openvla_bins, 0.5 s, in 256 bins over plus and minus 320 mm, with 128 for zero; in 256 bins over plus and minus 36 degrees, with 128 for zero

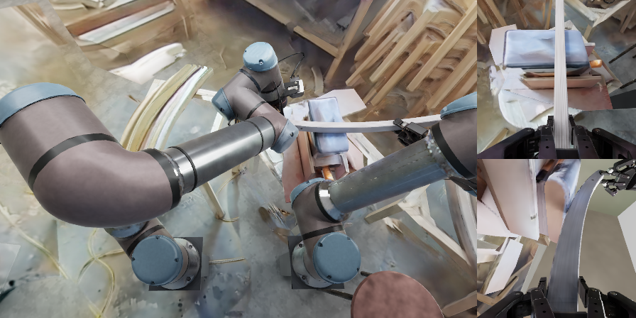R 560 -122 923, -60 -67 42, -29 -31 -91, 48. L 146 -127 879, 31 38 87, 3 91 -41, 23. Camera 1018, -1 -41 -91

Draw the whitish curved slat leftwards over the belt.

129 129 127 128 128 128 199 127 128 128 128 128 128 0
